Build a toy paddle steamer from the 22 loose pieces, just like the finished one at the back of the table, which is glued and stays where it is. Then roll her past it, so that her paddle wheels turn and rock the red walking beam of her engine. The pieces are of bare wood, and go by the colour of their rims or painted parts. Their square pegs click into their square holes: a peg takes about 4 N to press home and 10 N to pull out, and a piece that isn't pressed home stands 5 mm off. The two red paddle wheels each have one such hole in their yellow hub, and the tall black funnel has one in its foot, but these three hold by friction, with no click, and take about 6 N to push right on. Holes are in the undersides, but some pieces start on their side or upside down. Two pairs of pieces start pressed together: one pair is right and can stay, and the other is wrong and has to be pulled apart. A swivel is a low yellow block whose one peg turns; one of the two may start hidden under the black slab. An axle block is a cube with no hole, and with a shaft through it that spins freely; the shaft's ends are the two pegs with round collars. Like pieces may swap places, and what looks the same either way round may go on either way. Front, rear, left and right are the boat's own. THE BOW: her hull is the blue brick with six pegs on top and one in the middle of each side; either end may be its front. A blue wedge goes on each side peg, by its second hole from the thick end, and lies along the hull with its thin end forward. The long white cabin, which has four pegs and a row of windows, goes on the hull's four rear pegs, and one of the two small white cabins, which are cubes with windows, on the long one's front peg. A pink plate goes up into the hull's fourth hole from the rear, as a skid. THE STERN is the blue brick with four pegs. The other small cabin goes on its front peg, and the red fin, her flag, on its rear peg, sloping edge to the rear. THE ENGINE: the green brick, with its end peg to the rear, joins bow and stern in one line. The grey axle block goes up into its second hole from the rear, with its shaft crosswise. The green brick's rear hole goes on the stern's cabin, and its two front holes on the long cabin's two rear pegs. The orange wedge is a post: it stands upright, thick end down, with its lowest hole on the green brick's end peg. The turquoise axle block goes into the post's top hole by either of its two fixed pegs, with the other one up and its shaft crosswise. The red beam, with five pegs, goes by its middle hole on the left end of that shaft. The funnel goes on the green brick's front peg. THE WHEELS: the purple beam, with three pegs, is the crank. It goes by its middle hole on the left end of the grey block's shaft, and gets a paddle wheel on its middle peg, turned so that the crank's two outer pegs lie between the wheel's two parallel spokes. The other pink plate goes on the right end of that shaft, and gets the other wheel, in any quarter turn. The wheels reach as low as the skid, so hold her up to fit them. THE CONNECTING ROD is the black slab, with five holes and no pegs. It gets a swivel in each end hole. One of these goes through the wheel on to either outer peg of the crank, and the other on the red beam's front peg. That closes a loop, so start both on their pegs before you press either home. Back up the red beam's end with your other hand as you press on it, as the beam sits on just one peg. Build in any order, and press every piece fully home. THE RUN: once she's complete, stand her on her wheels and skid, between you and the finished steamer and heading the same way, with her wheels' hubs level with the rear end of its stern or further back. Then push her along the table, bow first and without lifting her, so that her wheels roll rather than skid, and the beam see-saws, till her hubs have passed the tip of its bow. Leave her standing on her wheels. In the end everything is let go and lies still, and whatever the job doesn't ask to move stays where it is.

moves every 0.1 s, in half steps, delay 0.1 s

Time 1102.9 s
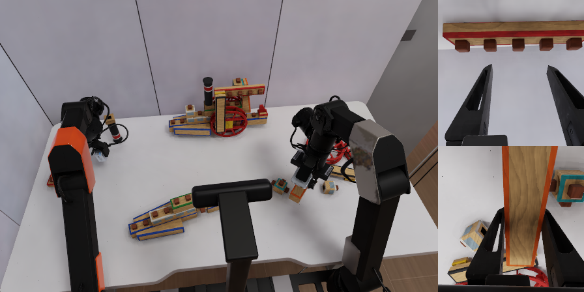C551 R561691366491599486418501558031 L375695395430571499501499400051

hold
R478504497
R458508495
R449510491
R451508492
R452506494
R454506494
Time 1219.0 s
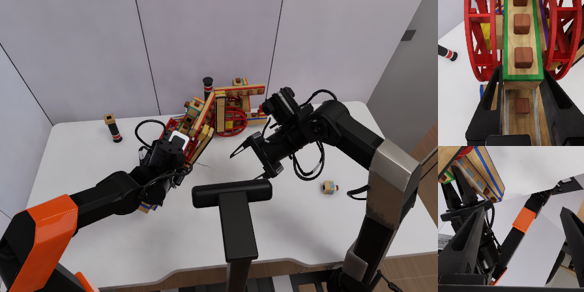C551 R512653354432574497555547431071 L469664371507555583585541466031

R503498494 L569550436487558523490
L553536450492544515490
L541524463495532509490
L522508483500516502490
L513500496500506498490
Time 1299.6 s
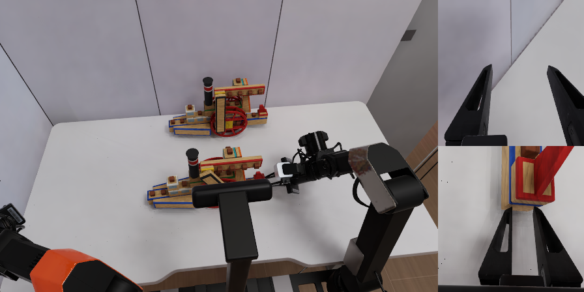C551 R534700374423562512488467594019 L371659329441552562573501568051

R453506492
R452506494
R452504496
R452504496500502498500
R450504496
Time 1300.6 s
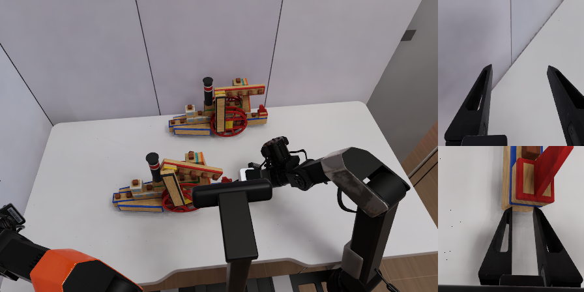C551 R509700369423562513489467594019 L371659329441552562573501568051

R450506497
R449506501
R448506499
R448506499500502498500
R460508501
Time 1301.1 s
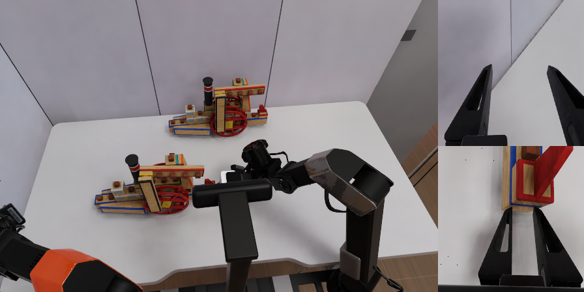C551 R497699367423562514490467594019 L371659329441552562573501568051

R469508502
R481508506
R487508506
R495508507
R499508508
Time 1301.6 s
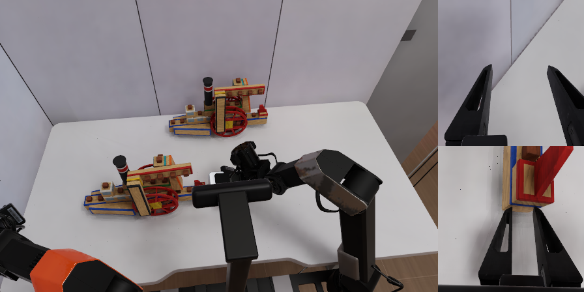C551 R490699366423562513490467594019 L371659329441552562573501568051

R501508508
R501508508
R503506506
R503506506
R503506506
R501504504
R501502504
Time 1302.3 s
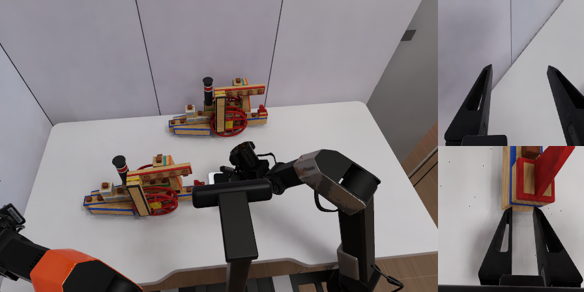C551 R490700367423562514490467594019 L371659329441552562573501568051

hold
hold
R523464497
R543430492
R550406490
R545400492505498507500
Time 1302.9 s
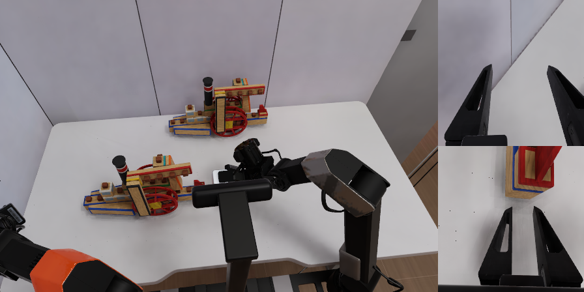C551 R495696366425565513490469595019 L371659329441552562573501568051

R543414492505498505500
R541424493
R525450493
R510474497
R504492499
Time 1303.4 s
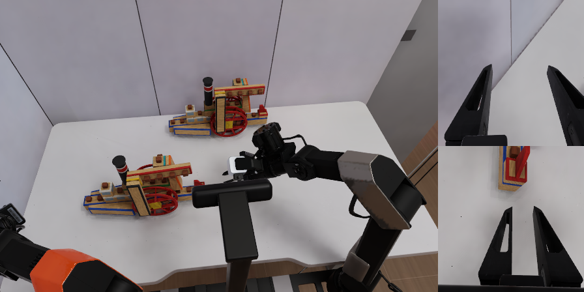C551 R503679364423563514490466594019 L371659329441552562573501568051

hold
hold
hold
hold
hold
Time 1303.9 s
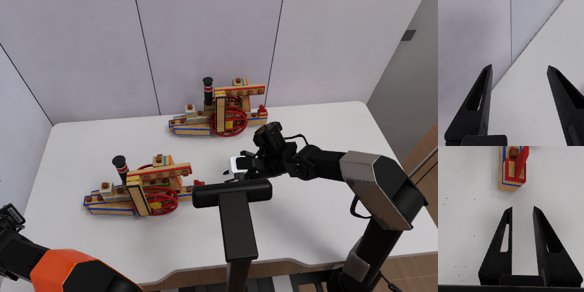C551 R503679364423562514490466594019 L371659329441552562573501568051

hold
hold
hold
hold
hold
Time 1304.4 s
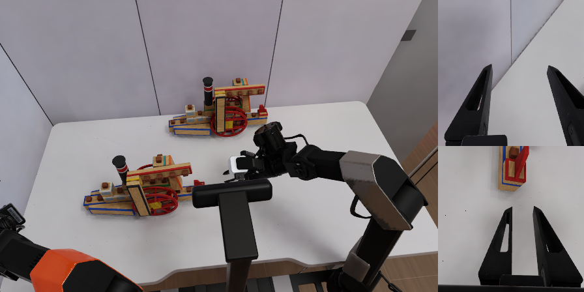C551 R503679364423563514490466594019 L371659329441552562573501568051

hold
hold
hold
hold
hold
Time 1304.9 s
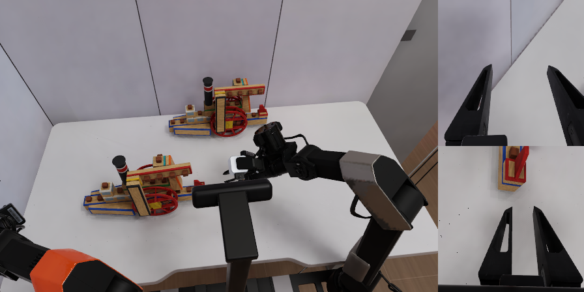C551 R503679364423563514490466594019 L371659329441552562573501568051

done
